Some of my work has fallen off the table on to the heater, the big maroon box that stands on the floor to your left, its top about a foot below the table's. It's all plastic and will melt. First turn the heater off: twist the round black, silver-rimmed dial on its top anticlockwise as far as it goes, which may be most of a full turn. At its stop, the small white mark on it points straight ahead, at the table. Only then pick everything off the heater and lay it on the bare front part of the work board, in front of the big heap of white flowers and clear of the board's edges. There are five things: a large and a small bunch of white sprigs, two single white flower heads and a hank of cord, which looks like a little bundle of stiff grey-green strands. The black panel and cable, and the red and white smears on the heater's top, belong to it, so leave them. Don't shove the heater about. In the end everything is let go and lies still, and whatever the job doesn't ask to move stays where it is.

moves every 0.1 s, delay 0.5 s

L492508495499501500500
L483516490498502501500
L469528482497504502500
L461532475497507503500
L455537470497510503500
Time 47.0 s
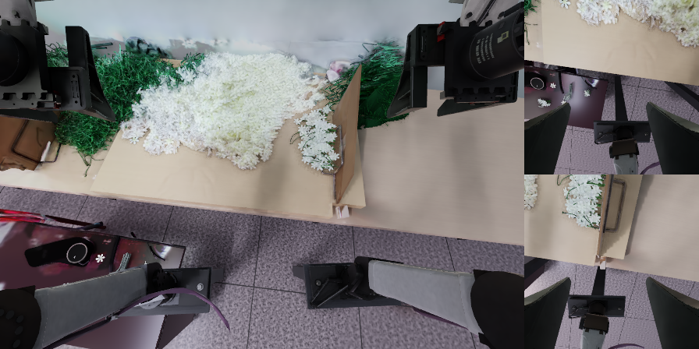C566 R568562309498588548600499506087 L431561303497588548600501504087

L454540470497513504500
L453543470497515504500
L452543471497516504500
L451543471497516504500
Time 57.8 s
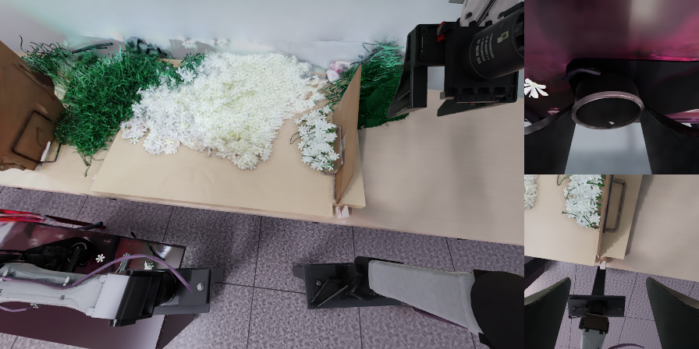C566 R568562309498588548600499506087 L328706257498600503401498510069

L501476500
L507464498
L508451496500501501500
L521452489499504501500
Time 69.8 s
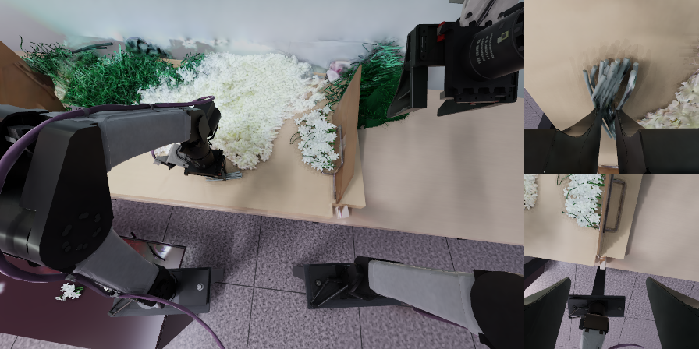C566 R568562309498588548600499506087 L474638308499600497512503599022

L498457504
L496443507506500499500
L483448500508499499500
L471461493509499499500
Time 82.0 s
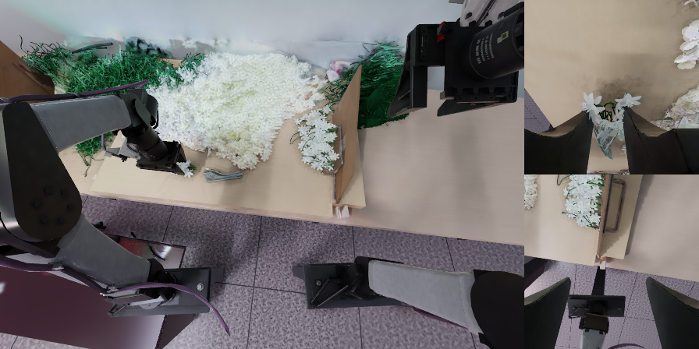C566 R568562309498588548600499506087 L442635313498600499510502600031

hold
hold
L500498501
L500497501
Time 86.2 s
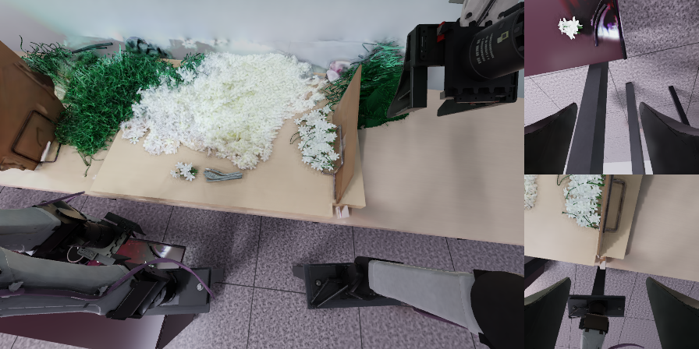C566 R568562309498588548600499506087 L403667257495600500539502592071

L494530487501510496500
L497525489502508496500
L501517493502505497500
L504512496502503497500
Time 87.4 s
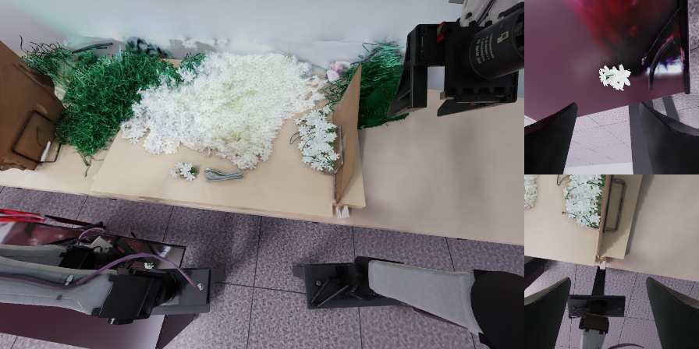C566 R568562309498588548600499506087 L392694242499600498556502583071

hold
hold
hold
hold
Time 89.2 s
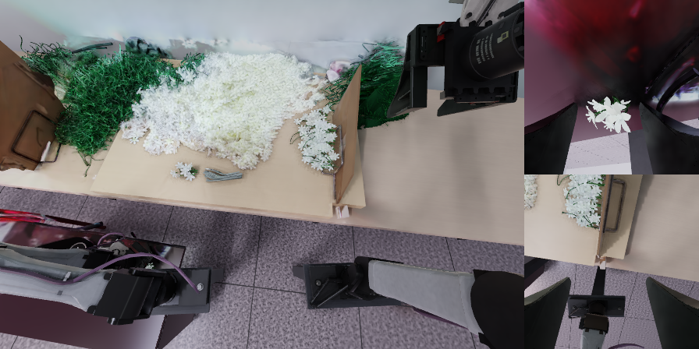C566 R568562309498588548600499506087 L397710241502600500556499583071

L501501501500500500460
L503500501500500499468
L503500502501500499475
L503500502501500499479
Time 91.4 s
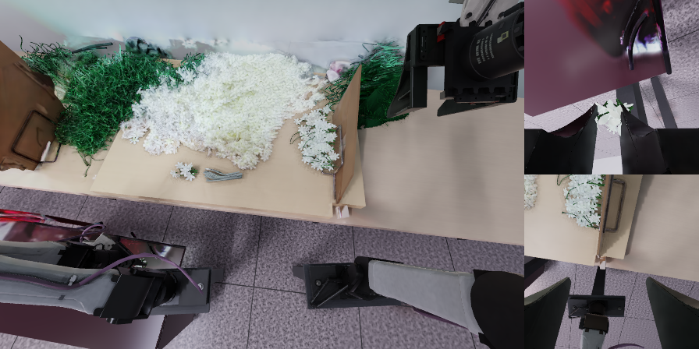C566 R568562309498588548600499506087 L401682247506600501556496583021

L504436546500487508500
L505437550501487509500
L508440554501487508500
L511443557501487508500
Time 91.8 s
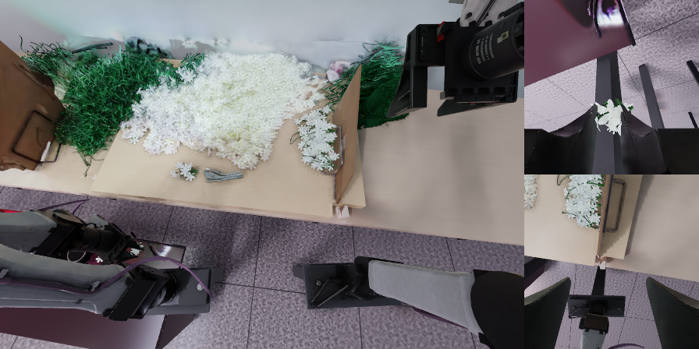C566 R568562309498588548600499506087 L409660258509600498552497585021

L512450562501486508500
L514456566501486507500
L516468569501486506500
L518480568499486505500
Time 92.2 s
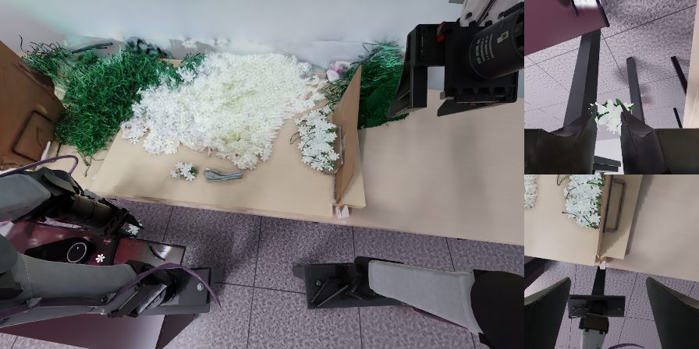C566 R568562309498588548600499506087 L415640273508600497546499589021

L515496556498488504500
L511507545499489505500
L504517525499492505500
L499522514499495505500
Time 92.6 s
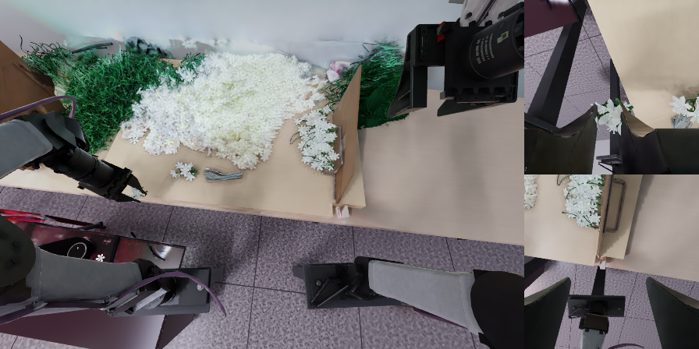C566 R568562309498588548600499506087 L421626296505600499538499592021

L496519506499497505500
L496518499498499504500
L498515494497500504500
L498513493497500504500
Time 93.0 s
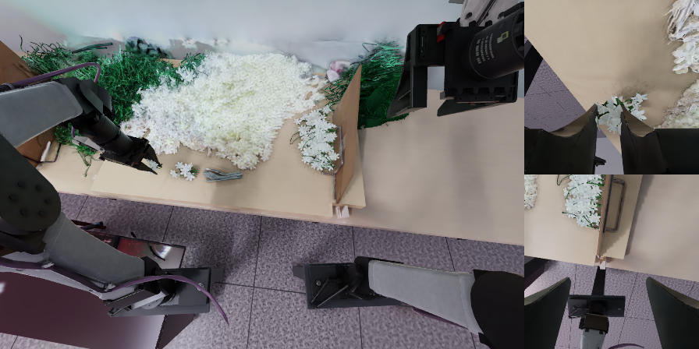C566 R568562309498588548600499506087 L428629312505600497530501595021

L498508493497500504500
L497505494497501504500
L497502494497501504500
L497502495497501504500
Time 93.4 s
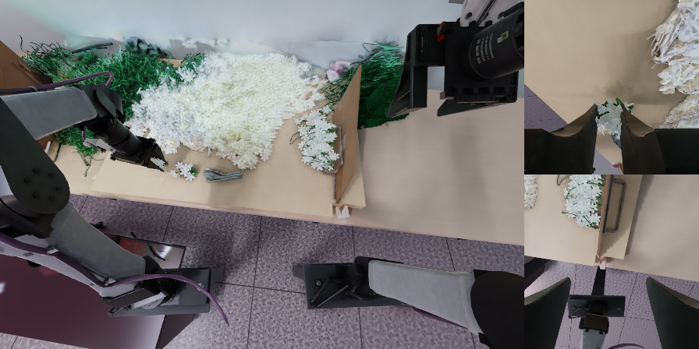C566 R568562309498588548600499506087 L427635315505600500527499596021

L497501495498501505500
L497501495498501505500
L497501495498501504500
L495500497499500504500
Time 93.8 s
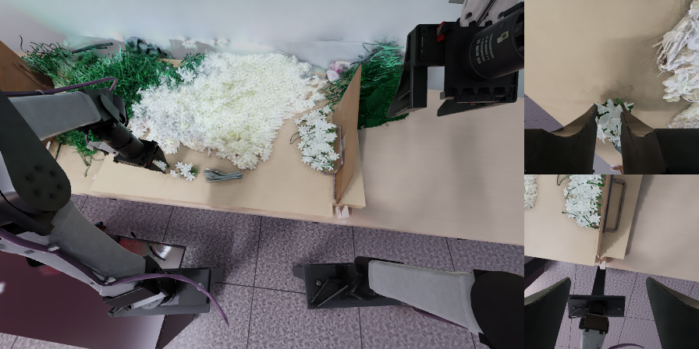C566 R568562309498588548600499506087 L427636314505600499526500596021

L495499498499500503500
L497499498
L498498499
L499498500
hold
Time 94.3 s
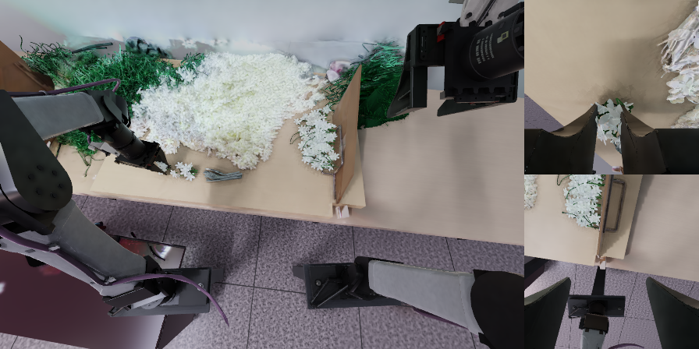C566 R568562309498588548600499506087 L427637313503600497527502596021

hold
L500498501
hold
L500498501
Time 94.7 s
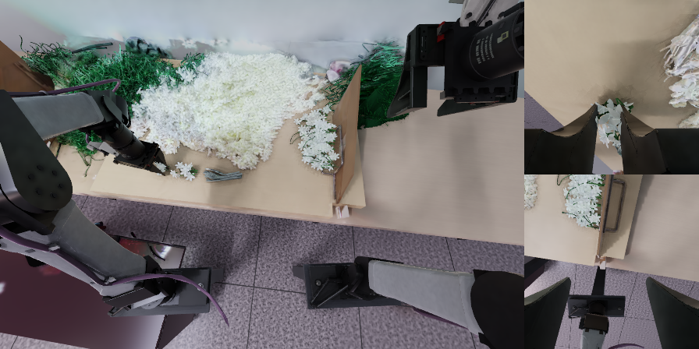C566 R568562309498588548600499506087 L427637313501600497527503596021

hold
L500498501
L500498501
hold
L500498501
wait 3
L500498501501500500531
L500498501501500500531
L500497501501500500520
L500497501
L500486501
L500476500
L498458504
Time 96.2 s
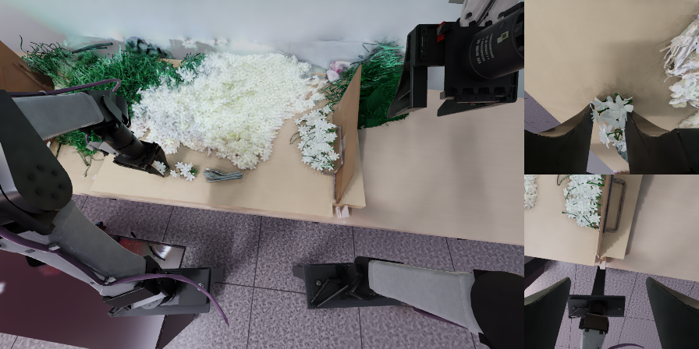C566 R568562309498588548600499506087 L427637313501600497527503596051

L496446507504500501500
L489454499504500501500
L482468491504500501500
L472492472
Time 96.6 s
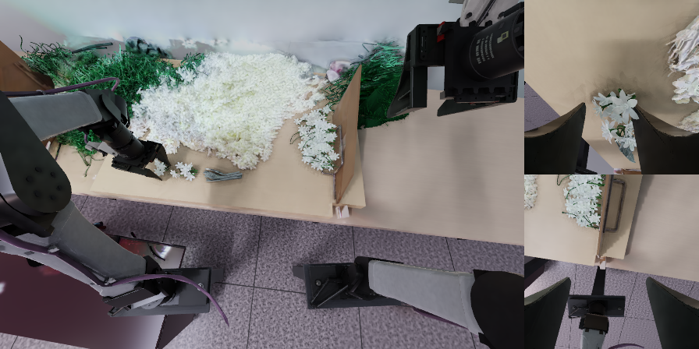C566 R568562309498588548600499506087 L427634311502600494527505596051

L464508459
L461521446
L460527442499504499500
L460533442499505499500
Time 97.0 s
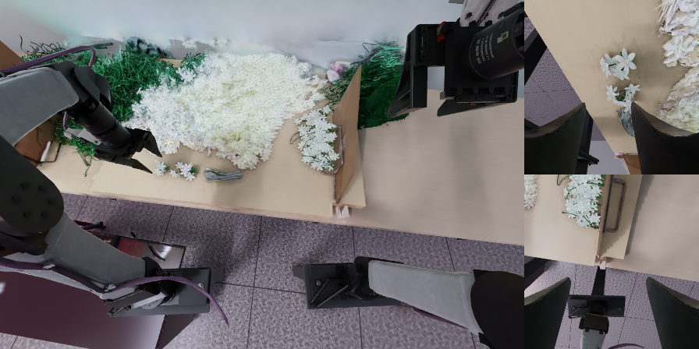C566 R568562309498588548600499506087 L426619310501600497527503596051

L461536442499506499500
L463541444499506499500
L465544445498507499500
L467547446498507498500
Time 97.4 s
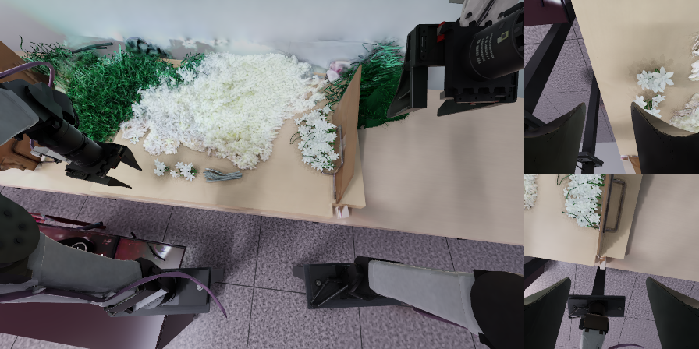C566 R568562309498588548600499506087 L413622295501600498522501597051

L470553446496507496500
L473558445496507494500
L475560446496507494500
L476560448497507495500
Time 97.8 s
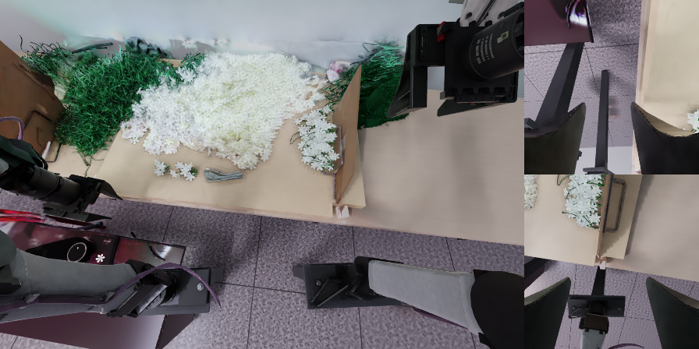C566 R568562309498588548600499506087 L398633278498600501521499598051

L477560449498507495500
L477560450498506495500
L472559452499506496500
L468558454499506497500
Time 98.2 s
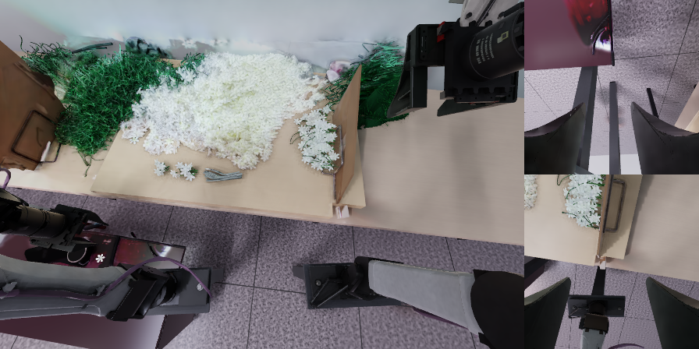C566 R568562309498588548600499506087 L384649262498600501521499598051

L468558454500505498500
L471556457500505498500
L475554460500505497500
L482545469500505497500
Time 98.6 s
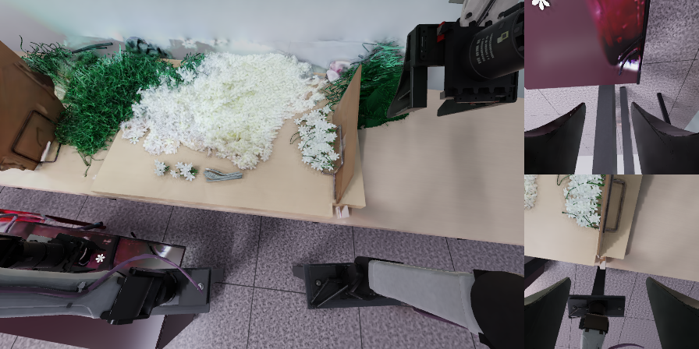C566 R568562309498588548600499506087 L375667246500600500522500598051

L488538475500504498500
L495530482500503498500
L498527486500502497500
L502522491500502497500
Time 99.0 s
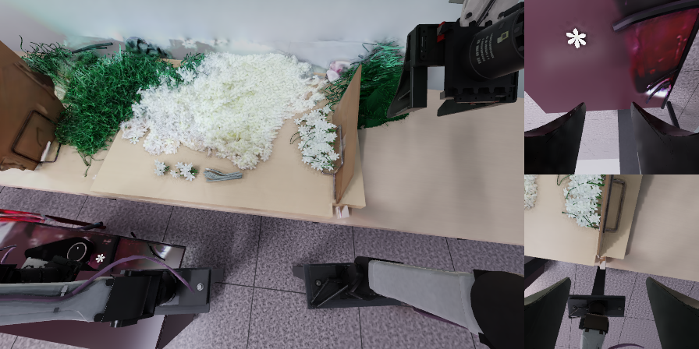C566 R568562309498588548600499506087 L362683233500600500523500597051

L506518494500501497500
L510515496500501496500
L510515496500501496500
L510515497500500496500
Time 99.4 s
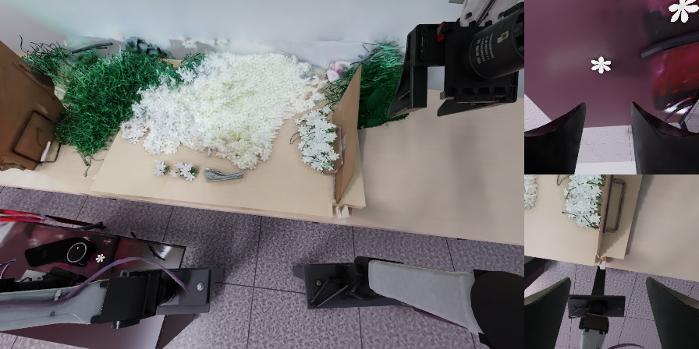C566 R568562309498588548600499506087 L356690226499600500525500597051

L511515497501500496500
L511512497500500496500
L506506498
L501502500
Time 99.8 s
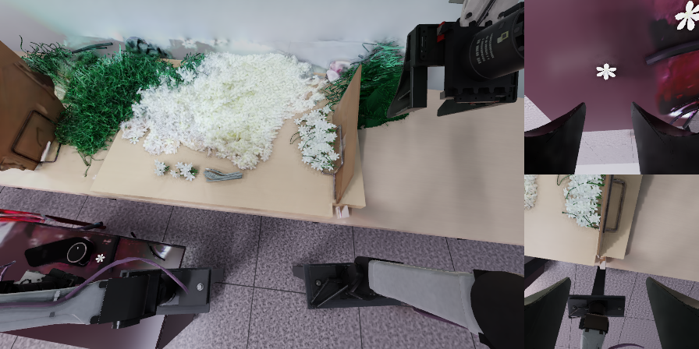C566 R568562309498588548600499506087 L355691226499600500526500597051

hold
hold
hold
hold
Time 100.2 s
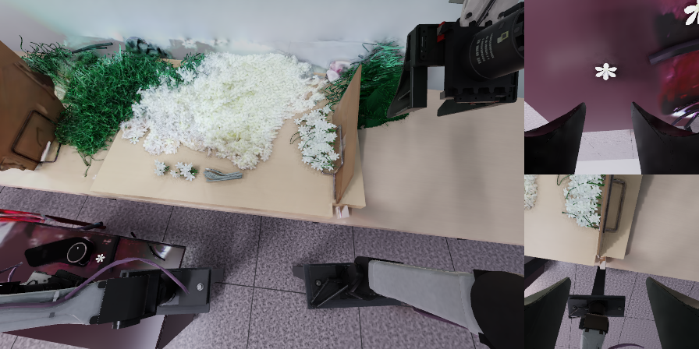C566 R568562309498588548600499506087 L358695225502600501526499597051

L502511499
L503522497500499500500
L506531497
L505533496
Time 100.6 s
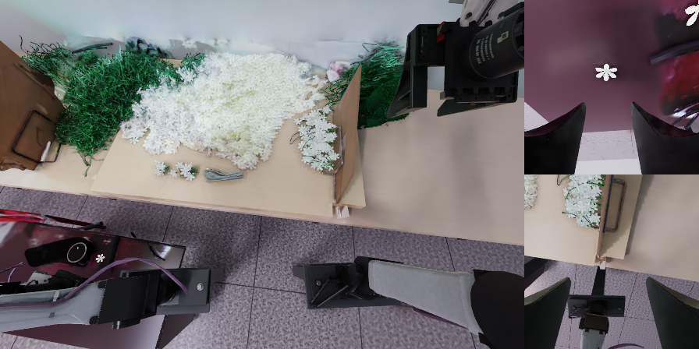C566 R568562309498588548600499506087 L358695225502600501526499597051

L502526497
L498520498
L496513498
L495509498
L496505498
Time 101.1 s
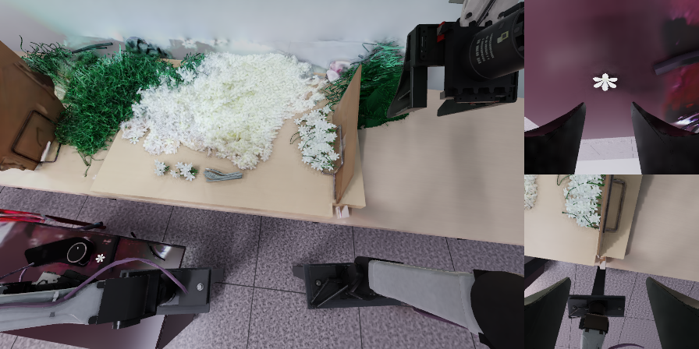C566 R568562309498588548600499506087 L360704224504600501526498597051

L497503498
L497501498
L497501498
L497501498
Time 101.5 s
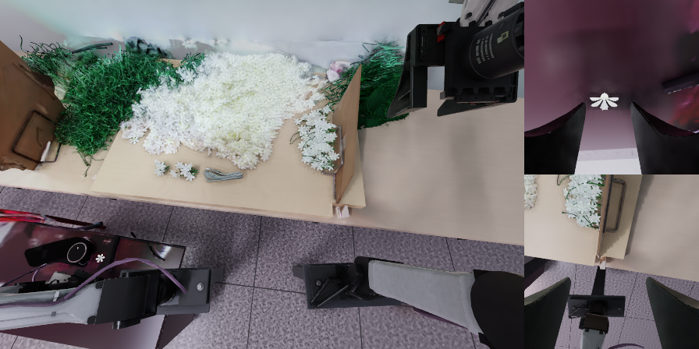C566 R568562309498588548600499506087 L360709224504600501526498597051

L497501498
L497501498
L497501498
L497498498
L497494498
L496493499
L495492499
L494493499
L493494499
L492496499
L492498499
L494500499
L498502499
L500502499
L502502500
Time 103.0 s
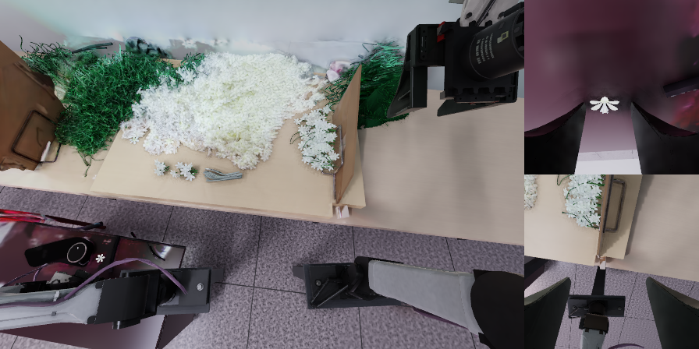C566 R568562309498588548600499506087 L360710224503600501526499597051

hold
hold
hold
hold
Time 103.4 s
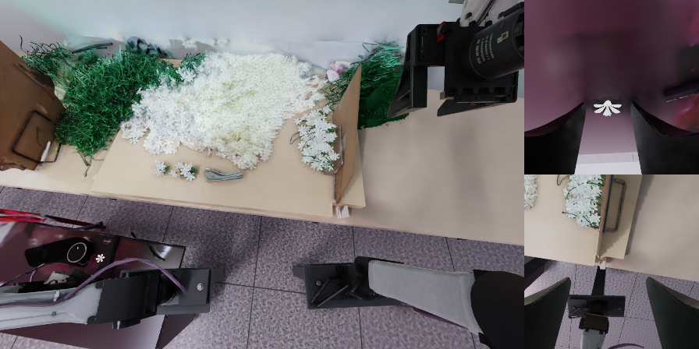C566 R568562309498588548600499506087 L358710224502600501526499597051

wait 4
L501501499500499500460
L501501499500499500460
L500500500501500500465
L500500501501500500478
L500500501501500500479
L500500501501500500479
hold
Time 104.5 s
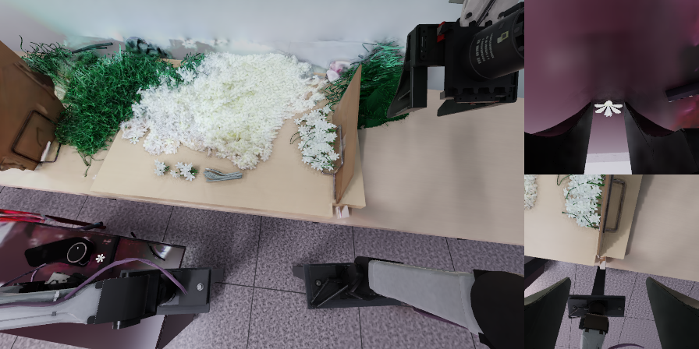C566 R568562309498588548600499506087 L359710223503600499526500597022

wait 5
L500488502501500500504
L500476502
L501452504
L497429505
L490414516500500507500
L490412528499500509500
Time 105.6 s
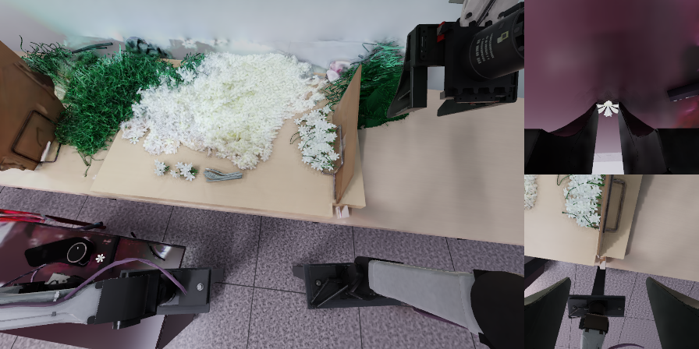C566 R568562309498588548600499506087 L359710223503600499525500597022

L506420543499500506500
L518430554499500504500
L524435556500499503500
L524436554500498504500
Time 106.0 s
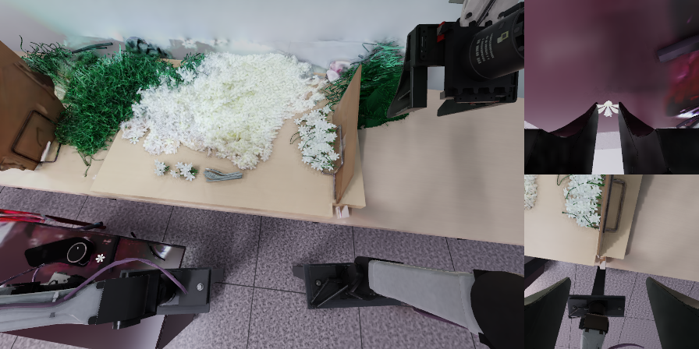C566 R568562309498588548600499506087 L364696224507600501525497597022

L523435554500497505500
L523436555500496505500
L525437556500496505500
L527440556500496505500
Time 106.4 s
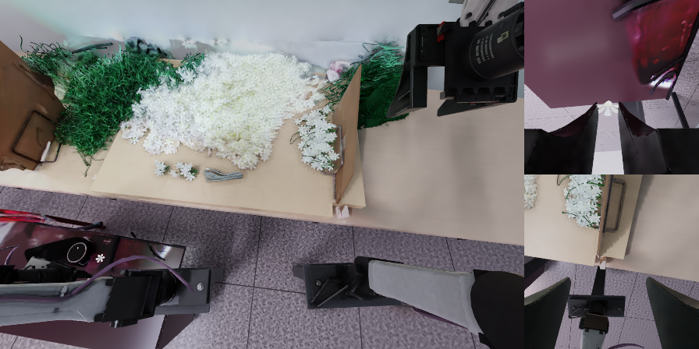C566 R568562309498588548600499506087 L370674239506600500528499596022

L529442557501496505500
L529444558501495505500
L527445562502495506500
L524446566503495507500
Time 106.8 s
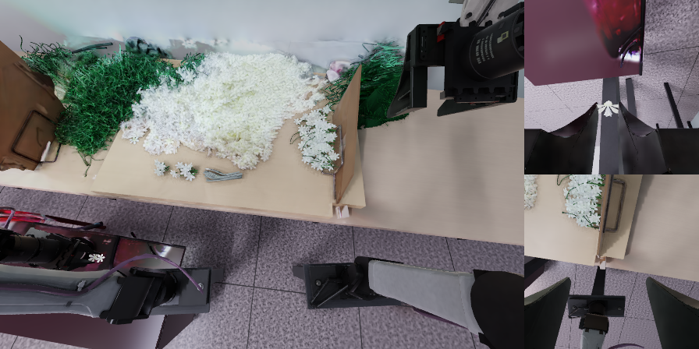C566 R568562309498588548600499506087 L379655256506600498530500596022

L527451569503495507500
L530457571504494506500
L533465572504494506500
L535473573503494504500
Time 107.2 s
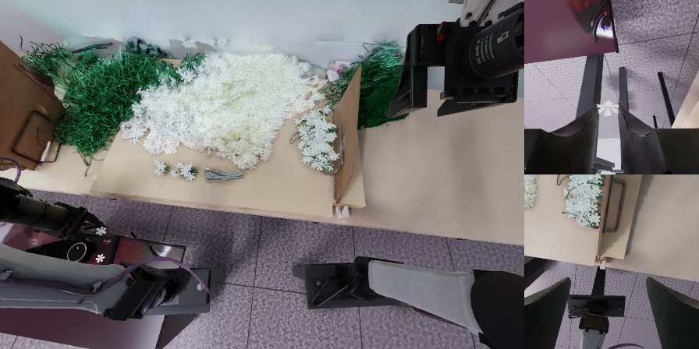C566 R568562309498588548600499506087 L392640273507600495531502595022

L532490562501494502500
L528504550500494501500
L519516530500494501500
L511522518500495502500
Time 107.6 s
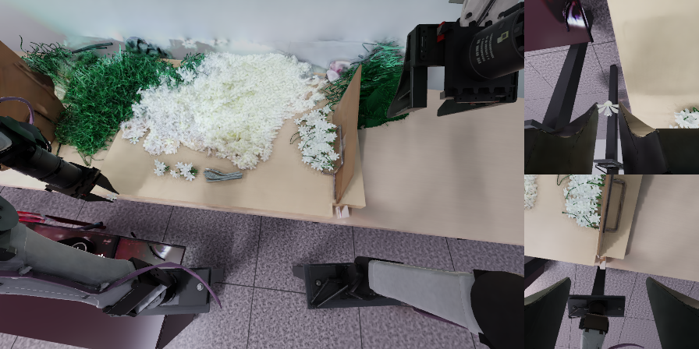C566 R568562309498588548600499506087 L402627296503600497532502595022

L505520508500497502500
L505519499
L506516496
L506513497
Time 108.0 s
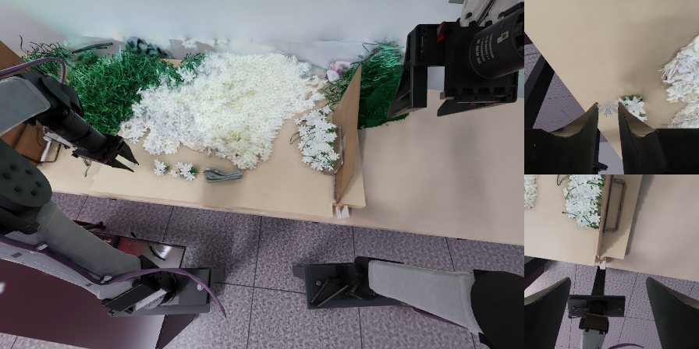C566 R568562309498588548600499506087 L411628313503600497530502595022

L505507497
L505503497
L505501498
L505500498
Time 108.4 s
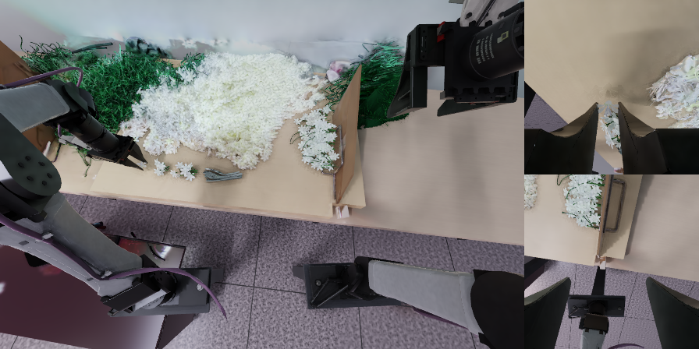C566 R568562309498588548600499506087 L411635316502600498527501596022

L505500498
L504500498
L501499499
L499498499
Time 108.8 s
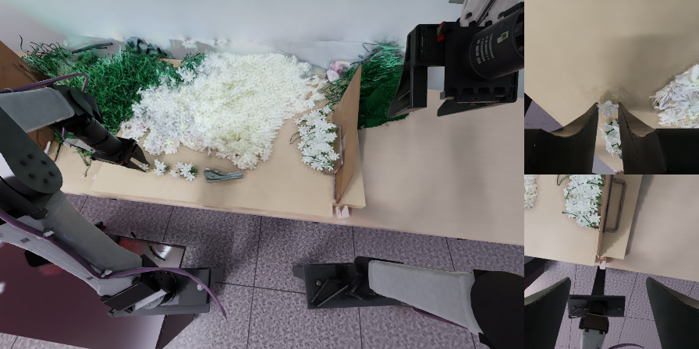C566 R568562309498588548600499506087 L411637316503600498527501596022

L498497500
L498497500
L499497501
L499497501
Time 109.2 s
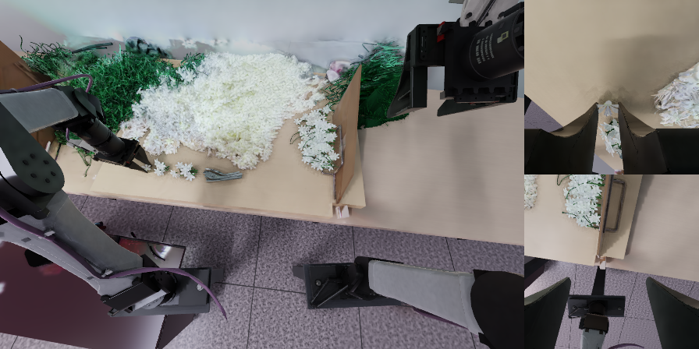C566 R568562309498588548600499506087 L413638315503600497528502596022

L499497501
L499497501
L500497501
L500497501
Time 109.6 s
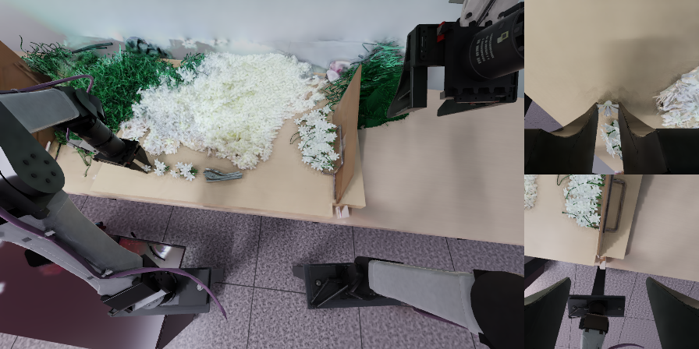C566 R568562309498588548600499506087 L413638315502600496527503596022

L500497501
L500497501
L500497501
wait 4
L500500500500500500531
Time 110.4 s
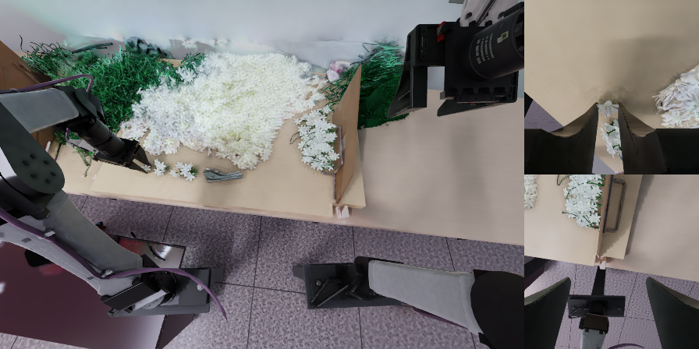C566 R568562309498588548600499506087 L412637315502600497527503596022

L500500500500500500531
L500499500500500500520
L500498500
L500486500
L500474500
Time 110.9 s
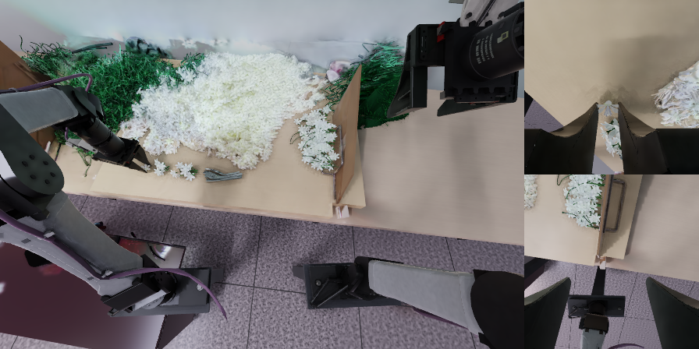C566 R568562309498588548600499506087 L412637315501600497527503596032

L494462496
L487456496504498501500
L476468479504496502500
L467484464503495501500
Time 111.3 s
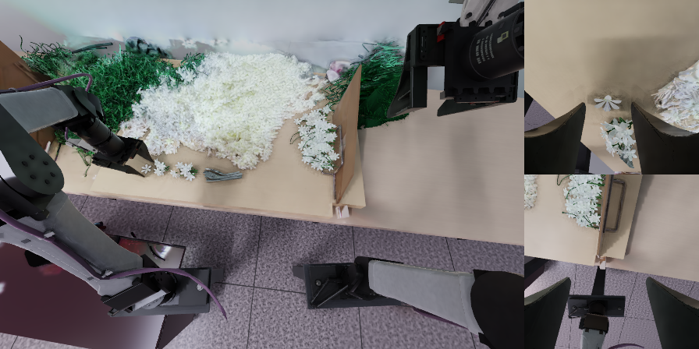C566 R568562309498588548600499506087 L413636315502600497527503596052

L460501445500494500500
L459511436499495499500
L458519435499495499500
L457523437499496499500
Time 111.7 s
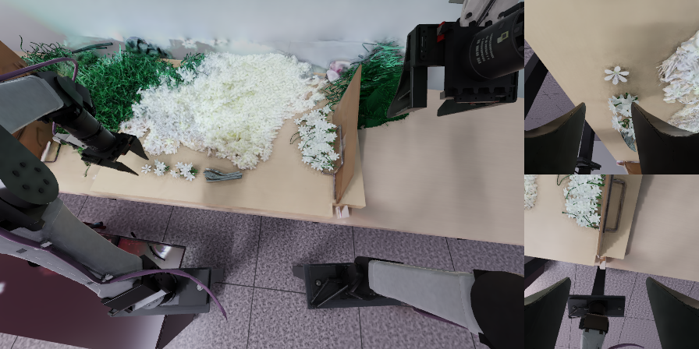C566 R568562309498588548600499506087 L412625312501600497526502597052

L457533442499496499500
L457540446499497498500
L459550451498497497500
L463561453497496495500
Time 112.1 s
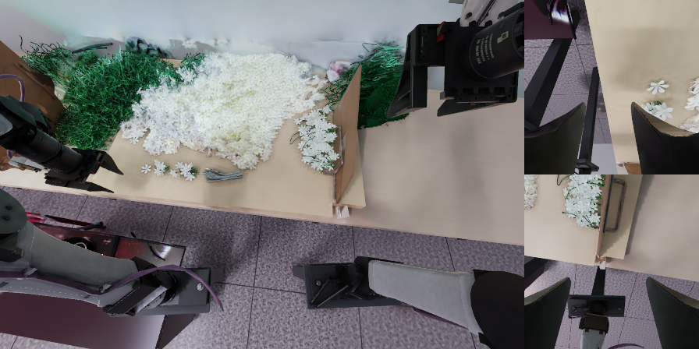C566 R568562309498588548600499506087 L398626293501600499514501599052

L467568457497496493500
L468569460497495493500
L466569466498495494500
L461567471499494497500
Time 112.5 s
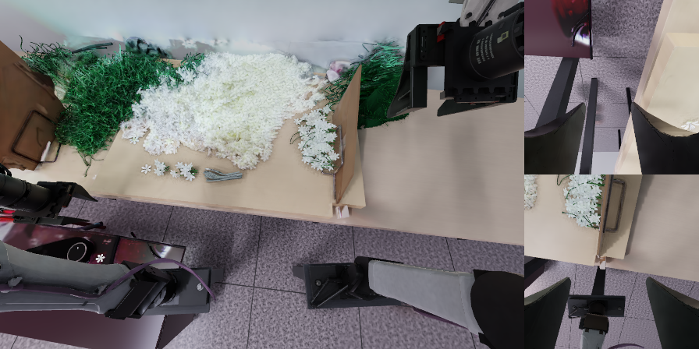C566 R568562309498588548600499506087 L380635277496600502504498600052

L459568473500494498500
L461569473500493497500
L465568473500494497500
L467565475500494497500
